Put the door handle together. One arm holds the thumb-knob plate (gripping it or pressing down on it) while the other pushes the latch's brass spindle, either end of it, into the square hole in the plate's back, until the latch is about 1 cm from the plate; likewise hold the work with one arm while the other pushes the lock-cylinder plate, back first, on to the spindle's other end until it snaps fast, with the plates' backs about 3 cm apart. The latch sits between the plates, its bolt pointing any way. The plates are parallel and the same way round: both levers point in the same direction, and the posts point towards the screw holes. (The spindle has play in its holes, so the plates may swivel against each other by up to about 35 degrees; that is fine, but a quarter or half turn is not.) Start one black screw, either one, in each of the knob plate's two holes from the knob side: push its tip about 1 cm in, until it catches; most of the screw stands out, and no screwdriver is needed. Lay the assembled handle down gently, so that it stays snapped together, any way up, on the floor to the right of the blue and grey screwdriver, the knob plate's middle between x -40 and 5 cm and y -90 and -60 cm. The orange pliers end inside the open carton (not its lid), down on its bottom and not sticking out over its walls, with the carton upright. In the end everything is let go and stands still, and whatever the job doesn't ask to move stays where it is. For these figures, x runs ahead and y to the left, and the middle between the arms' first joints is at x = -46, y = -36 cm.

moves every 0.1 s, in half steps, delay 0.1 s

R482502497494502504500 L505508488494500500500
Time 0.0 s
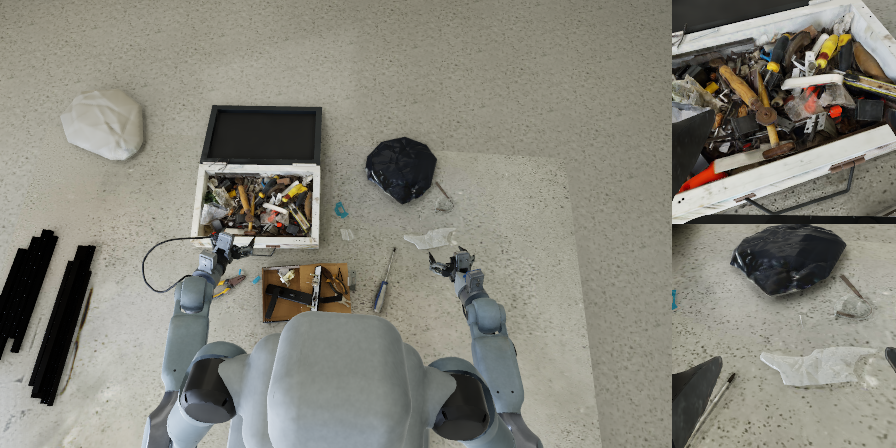C571 R586821338484560578598500520102e597752192 L420817351524557578595503469101e404759202

R464504496490506506500 L511516477486502499500
R430502496483510513490 L522528459476504497488
R407504491477512517490 L527536447470504498488
R383500492475514521484e469536528 L537544432462506496480
R371504490469518524489e543504560 L540550426458506494486e413452528
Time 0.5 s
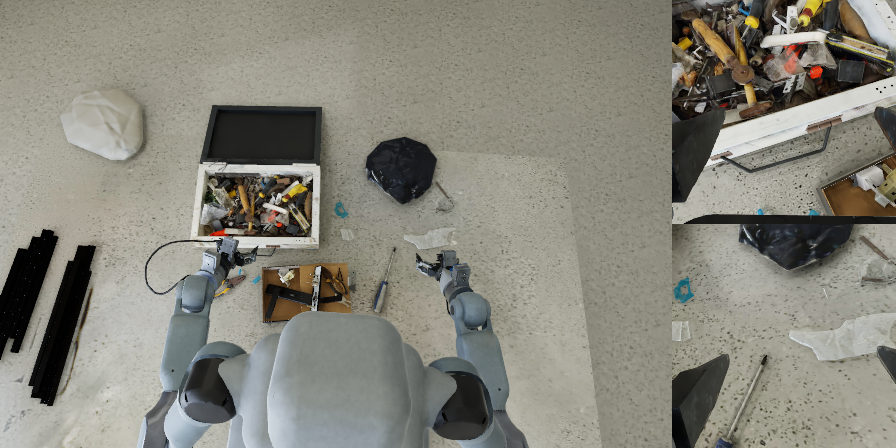C571 R570825335485573567599515506090e593757196 L425827339527574561594492467086e396754206

R365504489467516524484 L540548426458506496481e337394572
R365510483465512522489 L536558414454510500487
R361508483467512524485e502534588 L539566404450510501481e376392624
R369508487467514524489e464550578 L536564412452510498487e417416632
R369506491467516524485 L526552429462508500485
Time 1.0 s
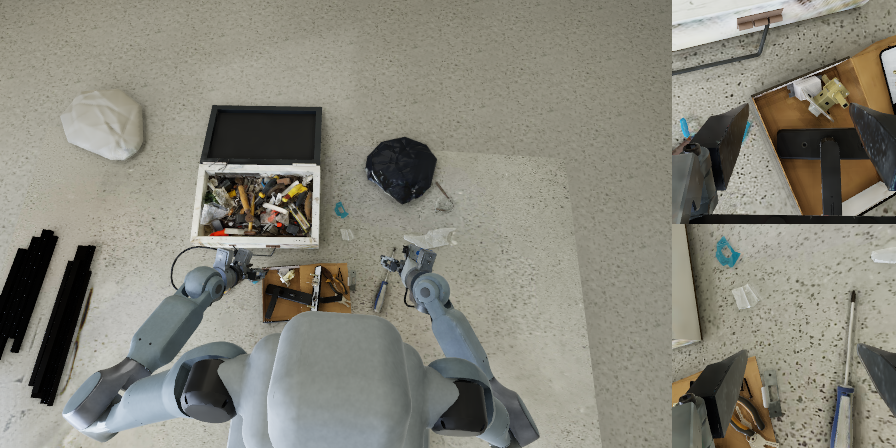C571 R537828329476587544592535482068e595763214 L436840319534590525592474470058e370735226

R369510491467518524489 L519544441468506500490
R371510488467518524485e429544566 L520534451474506499490e484472581
R375512486465518524489e449528571 L506528466480504501494e489476569
R379514488467518522485 L505518480486502501495
R373514486467518524489 L501512488492502502500
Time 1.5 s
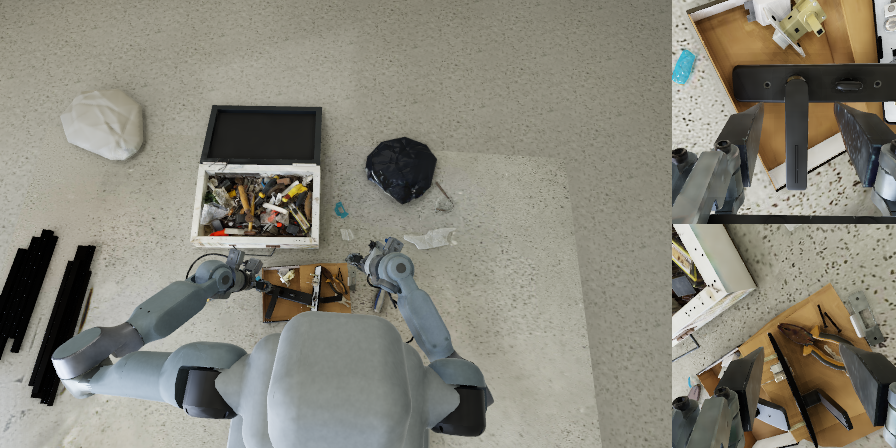C571 R504831325462590521577544454047e576775229 L441848307536593504591466474044e365727245

R373516482463518524485e443516557 L500506494
R377516484463518524489e457508560 L500504496
R391530489471514517487 Le493480524
R393544487475512515491 Le493476528
R419560488482508509495e480500535 L494500500
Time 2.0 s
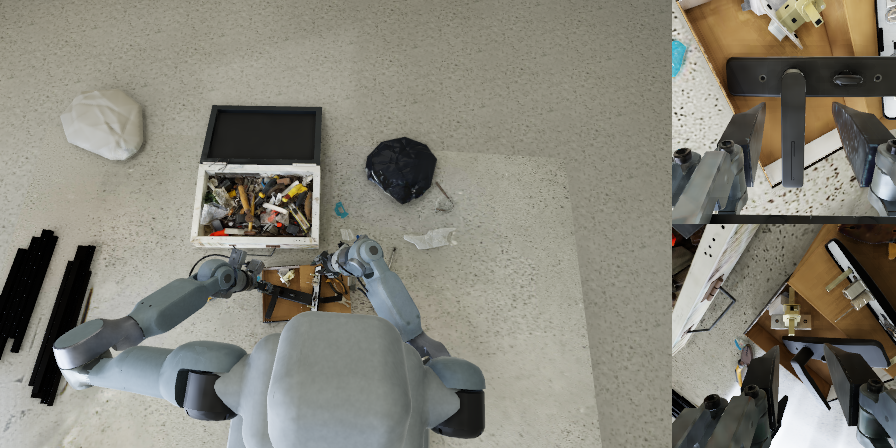C571 R473837321446584503560541431027e561778240 L441848307535594503591466474043e364725249

R446572493492504502500e506496540
R474570497
R478556495 Le497484518
R482536499e513494529 Le495482520
R488524499e526492535
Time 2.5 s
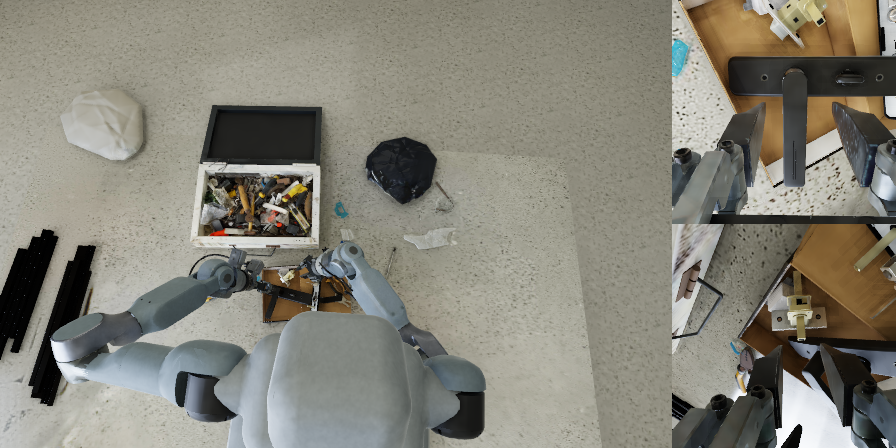C571 R462850320444583501557540428026e558778246 L441848307535594503591467474043e364723252

R504514502
R502506500
hold
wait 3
R488520497
R476534493500500502500
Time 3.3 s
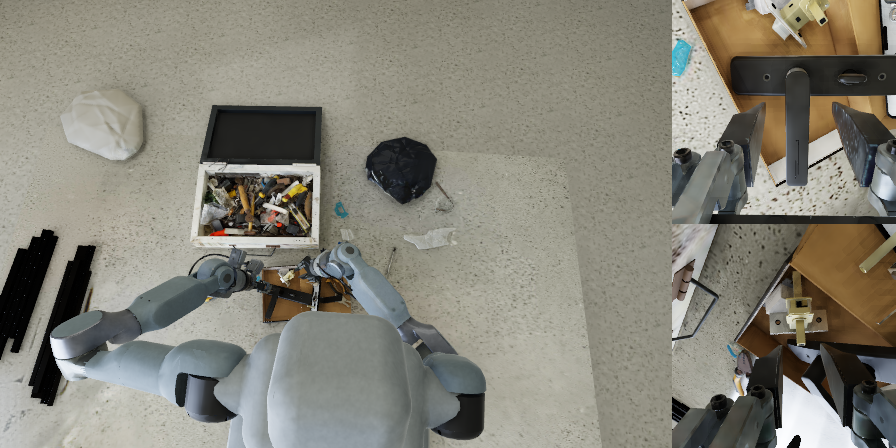C571 R462853321445583501558540428026e561777250 L441848307535594502591467474043e364722253

R475532489e501496522
R482528493e507492530
R490526501
R490524499
R486518499
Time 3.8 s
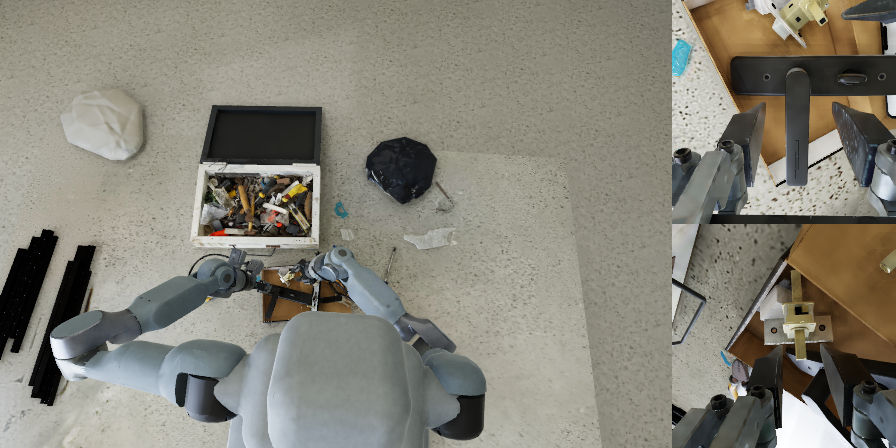C571 R457860320444583501557540428026e560776254 L441848307535594502591467474043e364722253

R488514499e505492528
R490512499e512490533
R498514500
R496514498
R492512498
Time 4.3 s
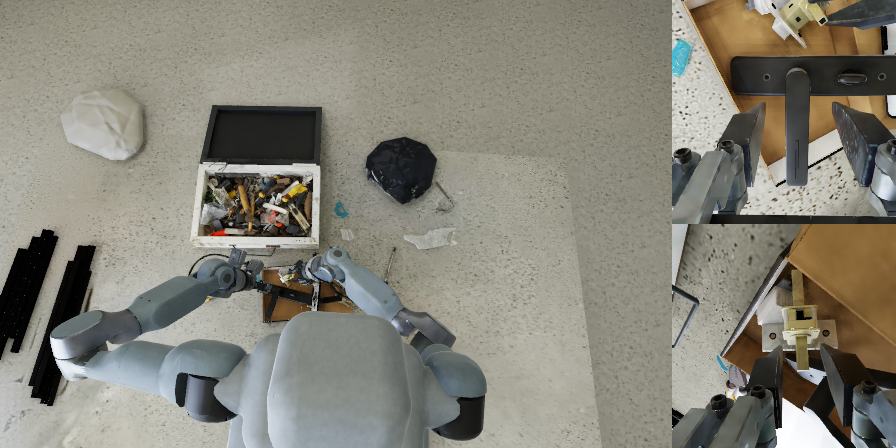C571 R455864320444583501557539428026e560775258 L441848307535594502591467474043e364722253

R492504500500498500473e501494518
R496500500500498500473e507494518
R502500502500500498484
R504502500500500500493
R502502500500500500493
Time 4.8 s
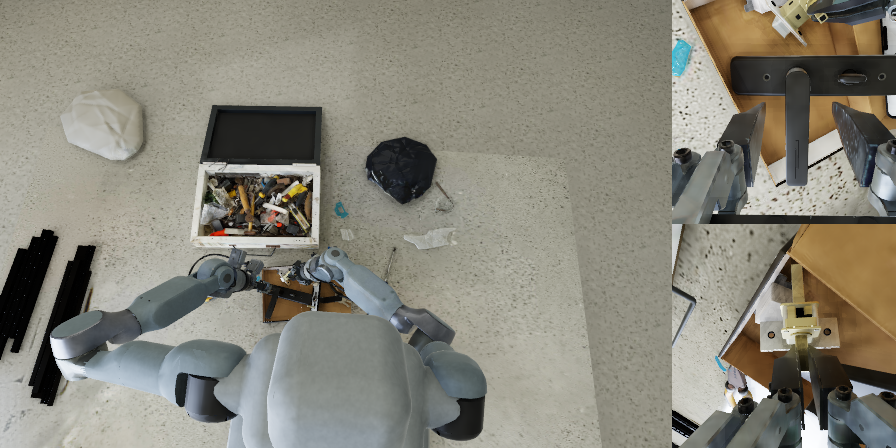C571 R453864320444583500558539429007e561775260 L441848307535594502591467474043e364723253

R502502500500500500493
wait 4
R504484498 L508518496498500498500
R508466494 L514534491496500496500
R508444492502498500493 L516542493
R507430490506496500493e542492502 L512542497
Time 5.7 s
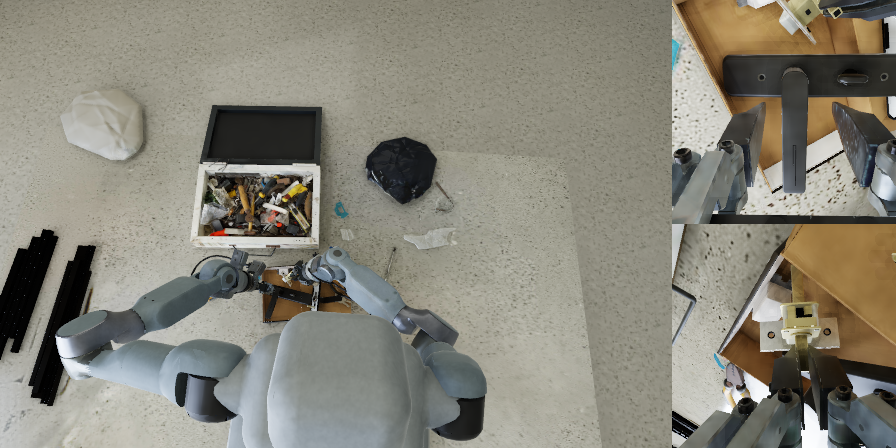C571 R456859318445584500559538429007e565774260 L442853306536593501590465474043e365726254

R516430491512490499493e552488507 L514536499e511516523
R526438491518482497493 L514532499e511512527
R532444492524480495493 L510528499
R536448490528476493493 L510526499
R537450486528474493493 L508524500
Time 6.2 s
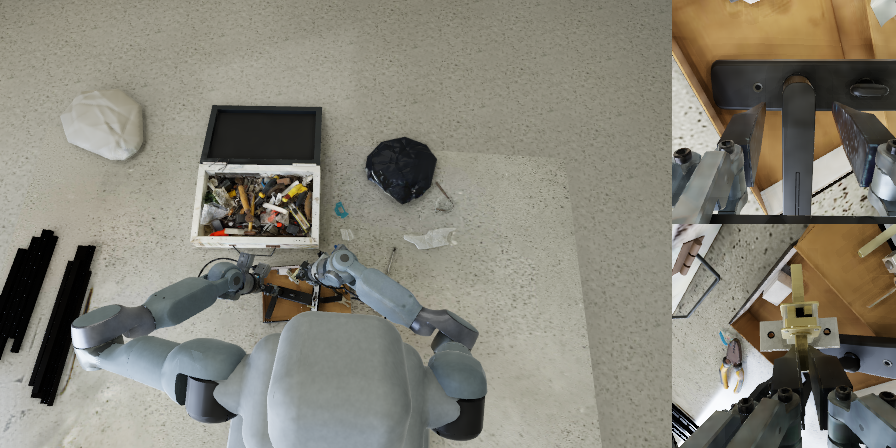C571 R465846316449586507570545445007e578770260 L445861306536593501590465475043e368730258

R537448488528474493493 L508520500
R537448488528474493493 L508518500e507502522
R535448488528476493493 L508518500e505500526
R533454488524478493493 L506516500
R527460487520480495493 L506512500
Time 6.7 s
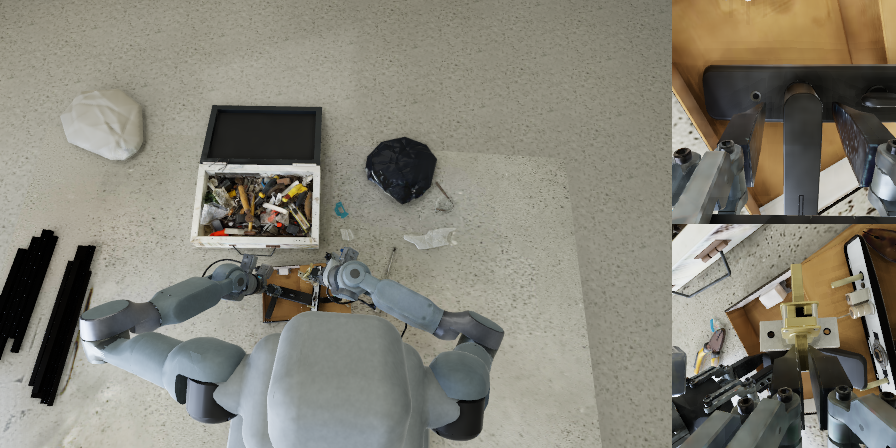C571 R476835314454587517583549472007e591765259 L447865306536593501590465475043e370732261

R522466491518484495493 L506510500
R510480494510490498493 L504506500
R506482494508492500493 L504502500500500500460e501492516
R510482498508492498493 L504502500500500500460e501490520
R510482496508492498493 L498502500500502500471
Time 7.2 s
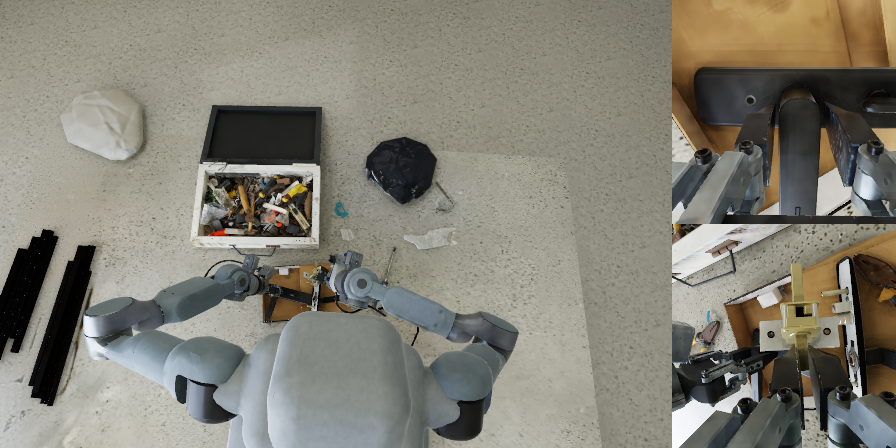C571 R481831313455587522586548485007e597761258 L448867306536593501590465475022e371732263

R508482498508492500493 L498500498500502500480
R508486496508492500493 L498500498500500500480
R508486498508494498493 L500500498500500500479
R506484496506494498493
R504486496504494500493 Le501490516
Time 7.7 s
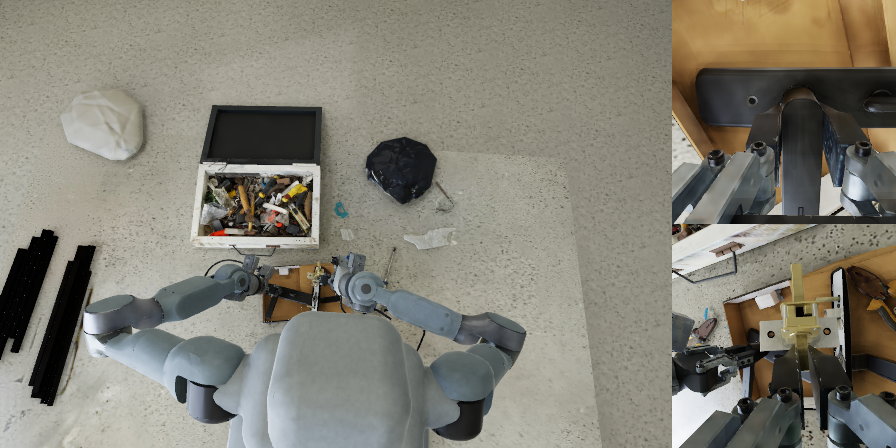C571 R483828312456586524588547493007e601759258 L448867306537593501590465474022e371732265

R500492498 Le501490516
R498496500e498504492
R496496500
R496494500
R496494500
